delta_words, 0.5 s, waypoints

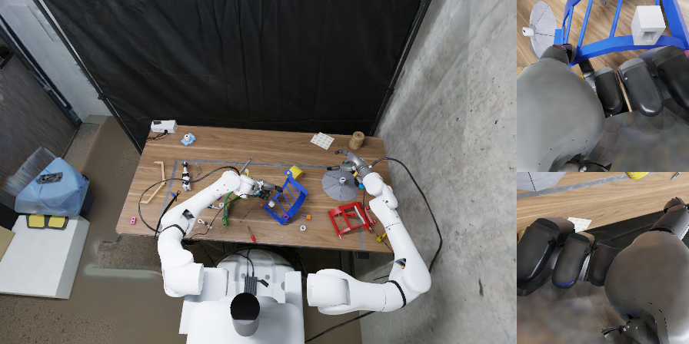R 367 1109 713, -52 84 17, -48 -12 -87, 96, tips -85 -111 228, -84 -225 226, -31 -138 134, -12 -143 127, 7 -146 125. L 124 1230 630, 90 37 -22, -28 89 35, 7, tips -47 162 216, -48 177 217, -18 147 127, 0 153 117, 17 159 112. Camera 1378, 1 86 51, 100 -1 0

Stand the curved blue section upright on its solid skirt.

R right 0 tipaway 0 L right 41 up 43 away 18 tipaway 25 cw 17 tipleft 17 close 7t500500500i500500500
